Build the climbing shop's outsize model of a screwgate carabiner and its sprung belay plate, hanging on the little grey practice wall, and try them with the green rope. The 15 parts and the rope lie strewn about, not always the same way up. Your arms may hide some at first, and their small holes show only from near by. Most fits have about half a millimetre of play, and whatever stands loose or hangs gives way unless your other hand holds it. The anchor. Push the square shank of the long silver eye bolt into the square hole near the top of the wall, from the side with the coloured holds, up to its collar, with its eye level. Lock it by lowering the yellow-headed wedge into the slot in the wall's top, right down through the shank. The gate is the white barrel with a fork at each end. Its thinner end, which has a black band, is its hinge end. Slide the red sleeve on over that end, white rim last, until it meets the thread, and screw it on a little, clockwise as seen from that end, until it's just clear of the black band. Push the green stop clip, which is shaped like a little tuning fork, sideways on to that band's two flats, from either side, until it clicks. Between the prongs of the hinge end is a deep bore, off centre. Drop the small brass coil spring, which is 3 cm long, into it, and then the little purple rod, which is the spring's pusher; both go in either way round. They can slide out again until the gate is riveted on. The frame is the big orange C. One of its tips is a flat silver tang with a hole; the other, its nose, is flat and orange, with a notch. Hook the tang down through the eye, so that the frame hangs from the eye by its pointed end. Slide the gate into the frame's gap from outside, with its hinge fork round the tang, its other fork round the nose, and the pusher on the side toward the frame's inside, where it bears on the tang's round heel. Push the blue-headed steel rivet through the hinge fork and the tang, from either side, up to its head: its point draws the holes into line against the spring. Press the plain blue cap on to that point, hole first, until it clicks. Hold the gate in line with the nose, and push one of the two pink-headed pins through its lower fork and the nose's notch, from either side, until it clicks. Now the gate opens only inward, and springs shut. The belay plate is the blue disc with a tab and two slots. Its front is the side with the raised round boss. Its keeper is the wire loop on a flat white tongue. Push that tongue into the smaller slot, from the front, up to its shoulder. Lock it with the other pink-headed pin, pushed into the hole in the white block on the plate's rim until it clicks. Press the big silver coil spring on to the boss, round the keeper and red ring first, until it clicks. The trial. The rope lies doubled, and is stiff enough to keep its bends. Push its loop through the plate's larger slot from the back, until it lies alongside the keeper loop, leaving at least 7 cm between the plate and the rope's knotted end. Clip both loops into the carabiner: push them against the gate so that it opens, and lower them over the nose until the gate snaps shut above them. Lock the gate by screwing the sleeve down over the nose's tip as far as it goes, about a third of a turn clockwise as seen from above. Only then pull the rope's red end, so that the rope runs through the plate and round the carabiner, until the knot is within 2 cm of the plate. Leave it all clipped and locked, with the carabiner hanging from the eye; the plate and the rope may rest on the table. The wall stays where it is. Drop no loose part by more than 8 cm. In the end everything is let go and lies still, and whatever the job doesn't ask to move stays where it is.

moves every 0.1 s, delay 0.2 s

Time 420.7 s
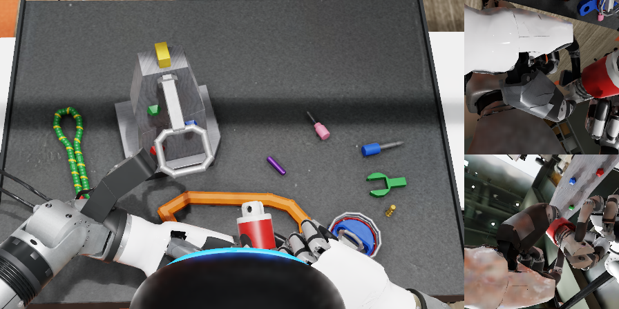C565 R516668302430527566442424470048e581647248 L516671291580458456444422473028e445651273

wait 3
R509493501
R517487501
R524481503
R525478505
R519483505492500504500 L495502500507501501490
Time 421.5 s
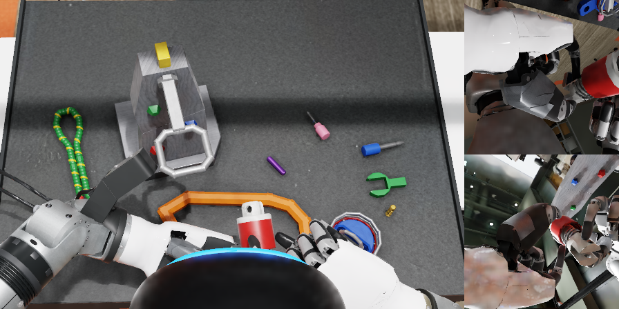C565 R520665302430529566441425470048e583643247 L516671291580458456444422473028e445651273

R514488506485500507500 L491505501515503502490
R509492506480499509500 L490506501521504502490
R507495507479500509500 L493506502523505502490
R506496507478500509500 L494505503524505502490
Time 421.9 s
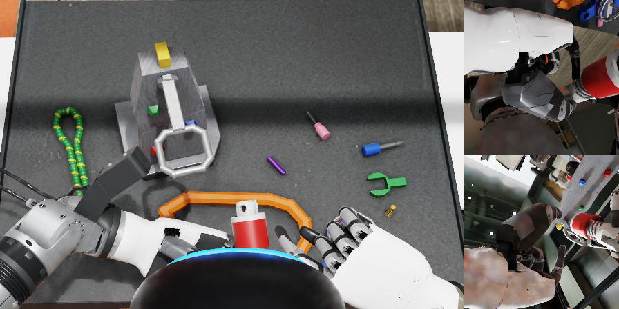C565 R525662302428534560445419481048e586637248 L514673292580466450445424464028e444650273

R505497508478500509500 L494506504524505503490
R505498508478499509500 L494505506524505503490
R505500507478500509500 L495505507524505502490
R506502507477500508500 L496505508524505502490
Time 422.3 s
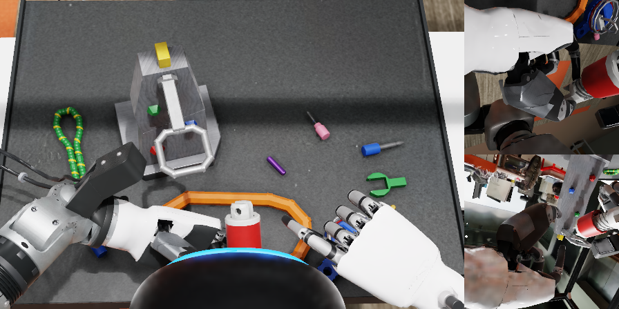C565 R526661304423541549454411502048e587634250 L511675294578483439445434448028e443649273

R505502507477500508500 L496505509524505502490
R505502508478500508500 L497505510524505503490
R504503507478500508500 L497505511525504503490
R504503507478500508500 L498505512525504503490
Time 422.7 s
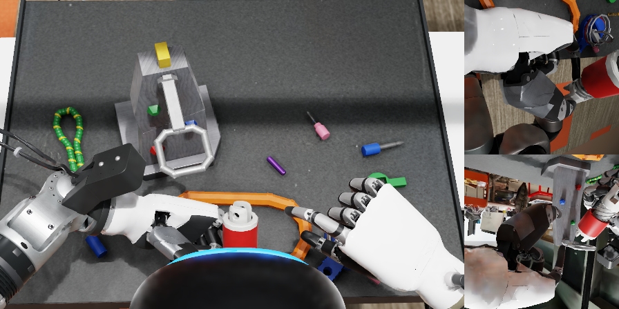C565 R526662305418546536461411525048e587633252 L510677296574502433444448436028e442648273

R503503507477500508500 L498504513525504502490
R502503508477501509500 L500505513524505502490
R502503508478501509500 L500504514525504502490
R501503508478501509500 L500505516525504503490
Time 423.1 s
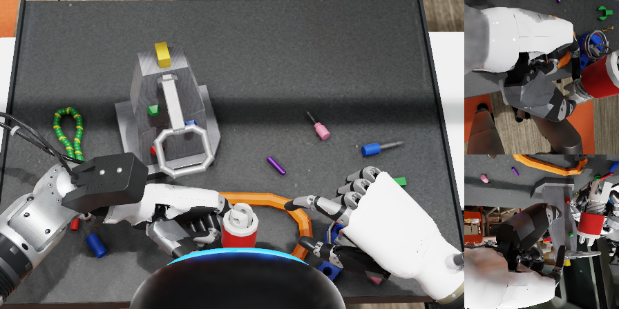C565 R526664305415547523467417545048e587634255 L509679299571521432442462428028e442647273

R501503509478500509500 L500505516524504503490
R501503509478501509500 L502504516524504502490
R501504509479501509500 L502505517524504502490
R500504509479501509500 L503505518525504503490
